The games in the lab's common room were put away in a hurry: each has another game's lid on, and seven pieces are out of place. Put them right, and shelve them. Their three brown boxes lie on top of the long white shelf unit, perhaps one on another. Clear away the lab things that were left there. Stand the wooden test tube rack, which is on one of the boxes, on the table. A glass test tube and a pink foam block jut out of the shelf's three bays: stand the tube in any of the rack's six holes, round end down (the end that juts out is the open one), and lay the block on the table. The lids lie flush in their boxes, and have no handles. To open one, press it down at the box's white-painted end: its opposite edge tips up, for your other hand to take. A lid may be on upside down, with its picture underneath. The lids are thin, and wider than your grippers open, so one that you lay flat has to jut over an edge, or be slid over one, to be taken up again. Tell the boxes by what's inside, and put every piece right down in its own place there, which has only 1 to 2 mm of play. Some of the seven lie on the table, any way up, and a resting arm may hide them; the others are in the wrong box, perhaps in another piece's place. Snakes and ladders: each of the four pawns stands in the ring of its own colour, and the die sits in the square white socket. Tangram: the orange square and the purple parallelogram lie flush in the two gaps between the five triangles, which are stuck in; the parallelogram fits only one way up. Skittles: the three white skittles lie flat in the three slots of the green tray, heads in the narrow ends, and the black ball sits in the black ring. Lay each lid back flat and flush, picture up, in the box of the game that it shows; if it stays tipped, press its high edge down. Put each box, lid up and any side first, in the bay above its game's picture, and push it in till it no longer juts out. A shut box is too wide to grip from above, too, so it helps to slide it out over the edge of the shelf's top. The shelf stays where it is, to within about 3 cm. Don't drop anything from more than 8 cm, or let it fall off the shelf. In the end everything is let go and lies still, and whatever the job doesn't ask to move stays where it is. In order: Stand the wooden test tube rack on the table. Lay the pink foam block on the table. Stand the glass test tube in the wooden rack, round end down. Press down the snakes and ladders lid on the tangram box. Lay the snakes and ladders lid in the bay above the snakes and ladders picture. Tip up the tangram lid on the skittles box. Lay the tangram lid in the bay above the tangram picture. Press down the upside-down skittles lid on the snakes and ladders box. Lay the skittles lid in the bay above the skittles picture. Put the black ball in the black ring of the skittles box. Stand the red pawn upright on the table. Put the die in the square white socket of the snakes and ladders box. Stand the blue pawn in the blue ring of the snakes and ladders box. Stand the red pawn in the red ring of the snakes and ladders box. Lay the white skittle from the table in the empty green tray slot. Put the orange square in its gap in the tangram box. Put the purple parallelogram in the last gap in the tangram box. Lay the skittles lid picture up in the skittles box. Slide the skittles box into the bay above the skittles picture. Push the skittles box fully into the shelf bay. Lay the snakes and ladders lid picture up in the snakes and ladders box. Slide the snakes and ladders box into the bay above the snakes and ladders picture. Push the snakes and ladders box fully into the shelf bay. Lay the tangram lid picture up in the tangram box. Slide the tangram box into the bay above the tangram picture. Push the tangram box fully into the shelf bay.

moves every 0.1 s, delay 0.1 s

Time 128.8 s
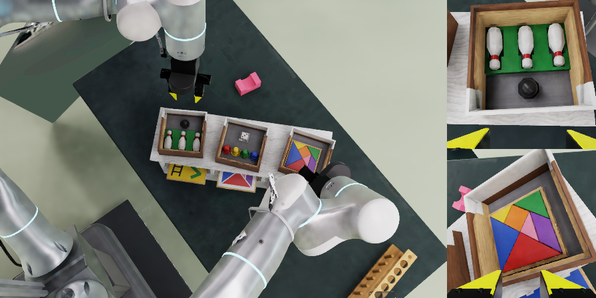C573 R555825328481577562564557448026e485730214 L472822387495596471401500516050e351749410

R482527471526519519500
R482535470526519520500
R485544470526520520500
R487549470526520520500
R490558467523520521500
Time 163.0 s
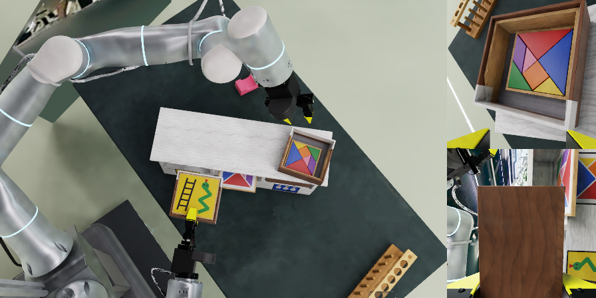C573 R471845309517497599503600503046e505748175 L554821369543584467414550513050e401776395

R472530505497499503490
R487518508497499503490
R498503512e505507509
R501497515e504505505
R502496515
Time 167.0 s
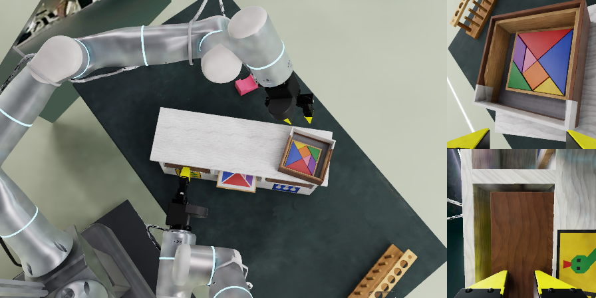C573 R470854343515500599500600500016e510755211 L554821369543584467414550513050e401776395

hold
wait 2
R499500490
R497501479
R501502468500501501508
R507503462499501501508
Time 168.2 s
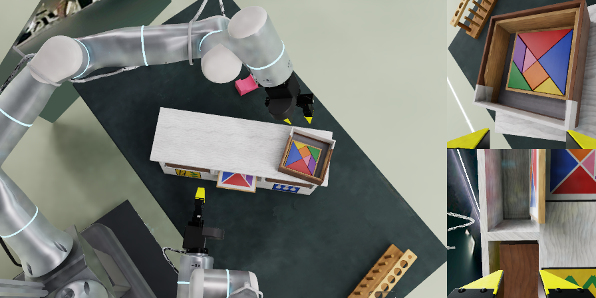C573 R487854324512500599499600500023e511752192 L554821369543584467414550513050e401776395

R568499481500503498500
R548500486
R529502490e498498493
R511504494
R505503497
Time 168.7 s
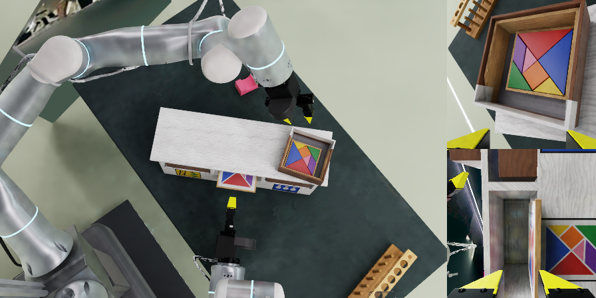C573 R506855318515500599500600500023e510751184 L554821369543584467414550513050e401776395

R502500499
hold
R502500499
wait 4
R500505508
R501511515
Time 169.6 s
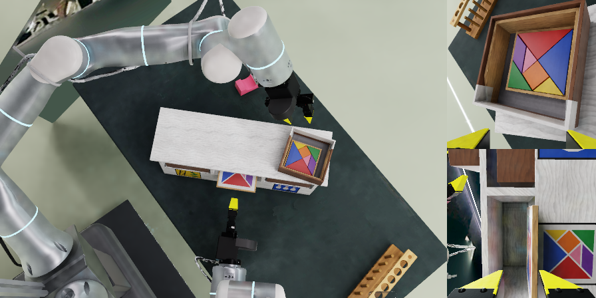C573 R507855319515500599500600500023e510752186 L554821369543584467414550513050e401776395

R500512521
R499510523
R499504521
R499501518
R499500511500500500477
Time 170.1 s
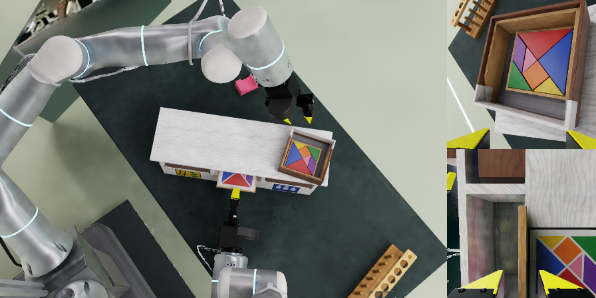C573 R508858328516500599500600500023e512754194 L554821369543584467414550513050e401776395

R498500505500500500477
R497501501500499501490
R497501501500499500495
R498500501500500500495
R498500501500500500495
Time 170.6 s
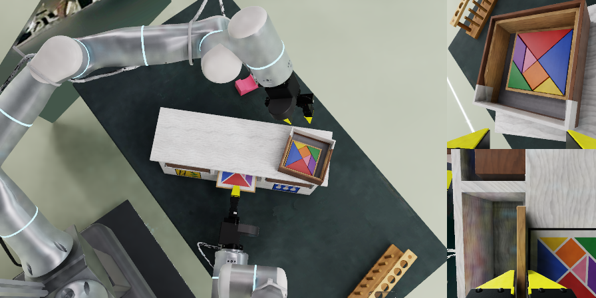C573 R508858329515500599500600500006e512754194 L554821369543584467414550513050e401776395

R497497496
R497494491
R496491472
R494490457
R496491443
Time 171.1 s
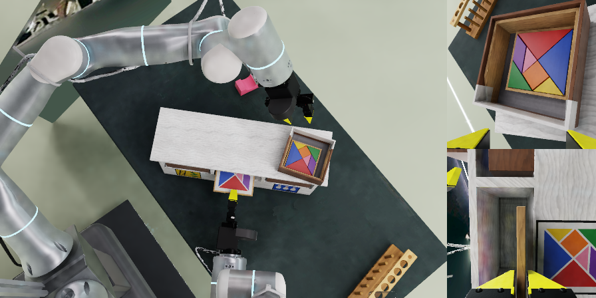C573 R505855320513499599501600500006e509751186 L554821369543584467414550513050e401776395

R497491438
R507473453498504502495
R517455470497505502495
R524433491499503499495
R528426503499503498495
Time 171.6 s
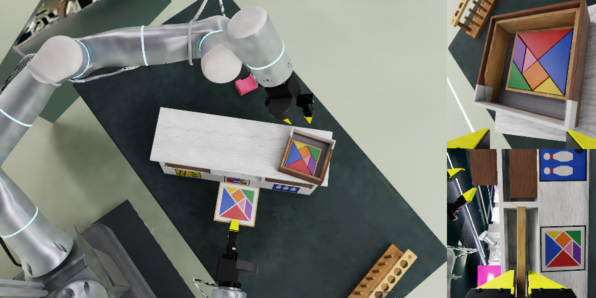C573 R509845300518508598495600492006e499745163 L554821369543584467414550513050e401776395

R533432518499503497495
R537441528499503497495
R541457539497503498495
R543467547496503498495
R544476550494503499495
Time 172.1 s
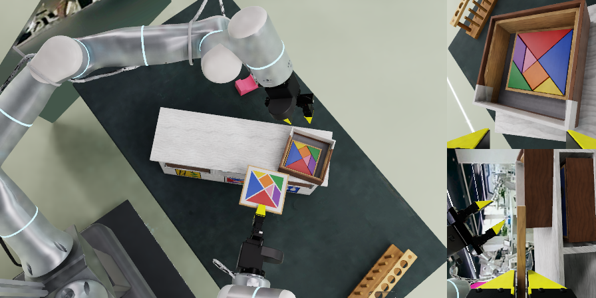C573 R529823312525515596493599486006e493740164 L554821369543584467414550513050e401776395

R545481550493503499495
R545486549493503498495
R545492547493503499495e496486570
R535500531494502499495e494490553
R525504515495502498495
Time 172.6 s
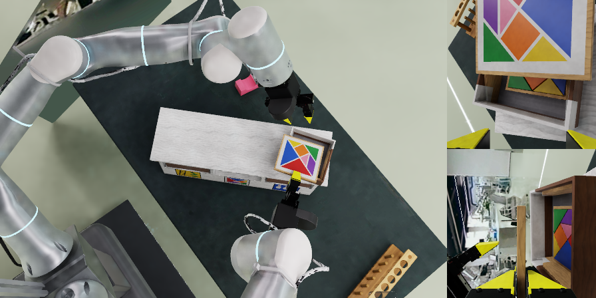C573 R552817332531527591490596475006e494735188 L554821369543584467414550513050e401776395

R513504504497501499495
R506502501
hold
hold
hold
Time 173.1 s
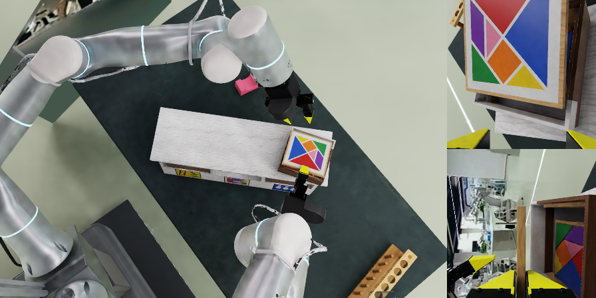C573 R554818333532528591491596473006e494734195 L554821369543584467414550513050e401776395

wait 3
R502506503500501500495
R504511506
R504514504500501500495
R502514502
R501512501
R500511501
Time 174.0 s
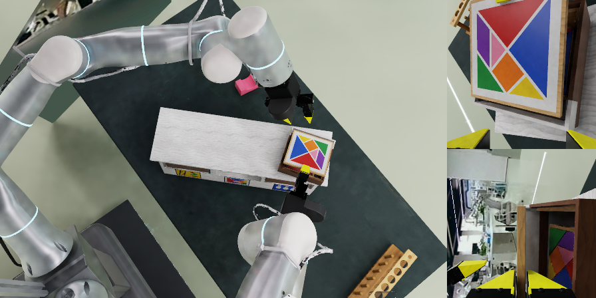C573 R556824334533528590492596473006e496736197 L554821369543584467414550513050e401776395

R500510502
R500509502
R501507503
R500506504
R500503503501500501514
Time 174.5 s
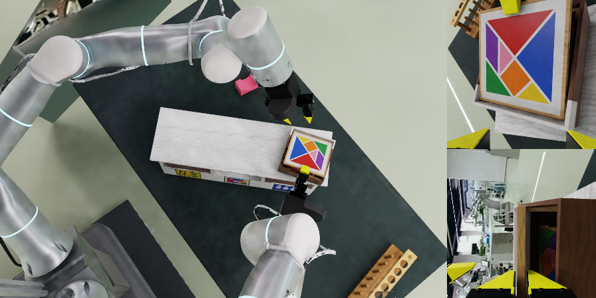C573 R556827335533528590491596473006e497737199 L554821369543584467414550513050e401776395

R499502501501500501506
hold
hold
hold
hold
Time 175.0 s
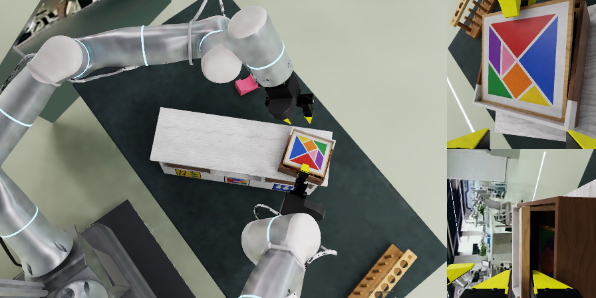C573 R556827336533527590491596474012e497737198 L554821369543584467414550513050e401776395

hold
R499500494
R498500487
R497500479
R496501475
R497501474
R498500475
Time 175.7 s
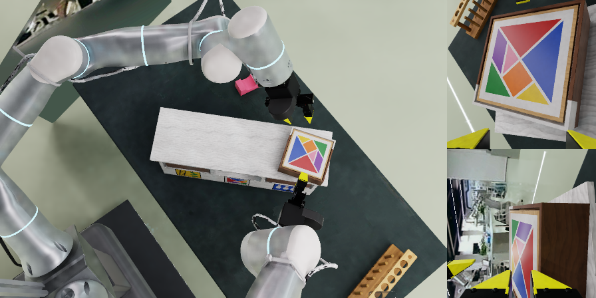C573 R554827327533527590491596474011e497737191 L554821369543584467414550513050e401776395

R499500485
R500500493
R500501498
R500501498
R500501499
R500501499
hold
R503511498505496498540 L505510500500500500492
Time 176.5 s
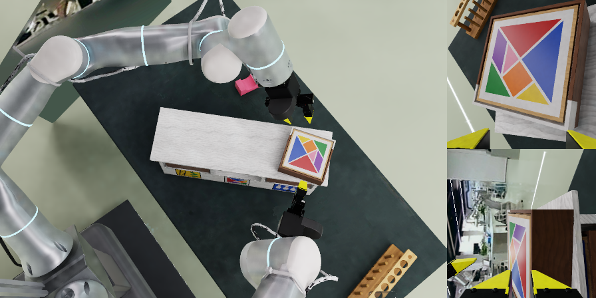C573 R554827324533527590490596474011e498738186 L554821369543584467414550513050e401777395

R505519496511492497540 L510519500500500499492
R515538488515492499540 L515531499500500500495
R518549487516491499526 L517539500
R515538494509495500513 L517537498
R508518505503498500500 L516534496
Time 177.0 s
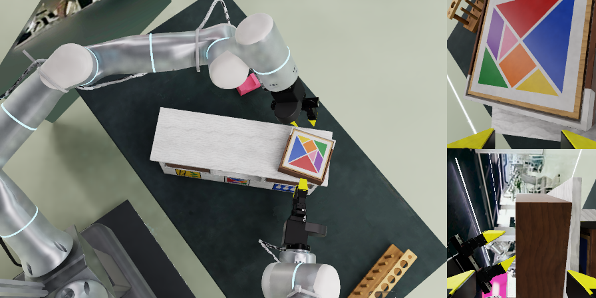C573 R556838323518503598499600498070e506746185 L561832370544584467415550514043e406782392

R499497512503498499500 L509522491
R499495508 L503512487
L498504483
L497501481
L495500476
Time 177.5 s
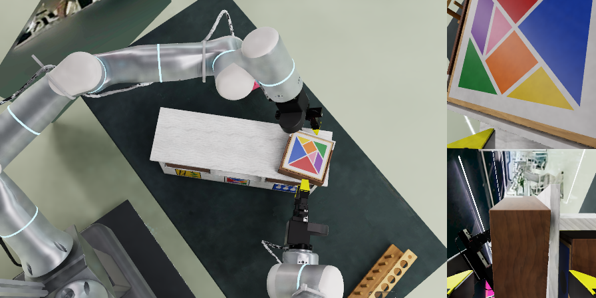C573 R556837326516500599500600500070e508749187 L562838363544584467414550512043e409786390

L495500474
L495499476
L497498480
L499498489
L500498495
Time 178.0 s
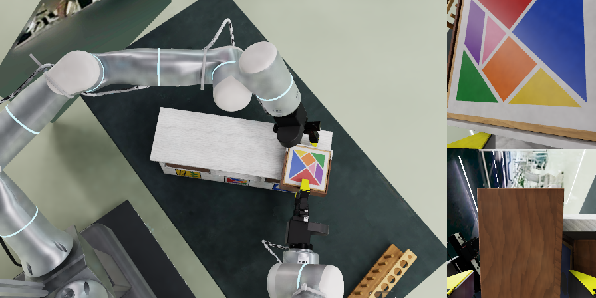C573 R556837326516500599500600500070e508749187 L561838355543584467414550513043e408784390

R500500500500500500460 L501493506
R500500500500500500460 L502488514
R500500500500500500460 L505470521
R500500500500500500460 L507455523
R500500500500500500460 L506454517
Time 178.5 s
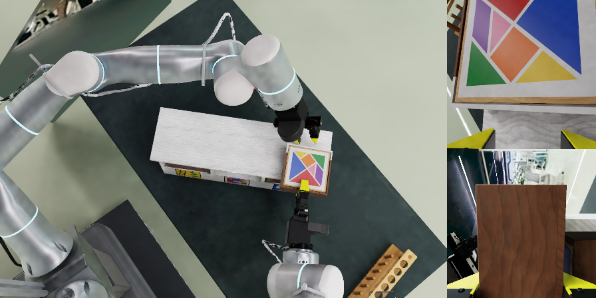C573 R556837326516500599500600500046e508749187 L561831361542585467413548514043e409783388

R500500500500500500460 L504462510
L501481503
L501491501
L500497500
hold
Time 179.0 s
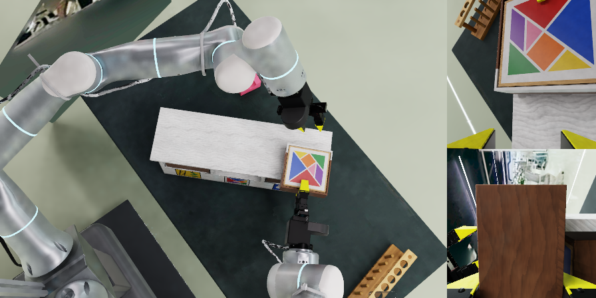C573 R556837326516500599500600500046e507748185 L562822363543584467414550513043e409779386

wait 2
R499496496
R498491492
R496491473
R493491456
R493493445
R495495441
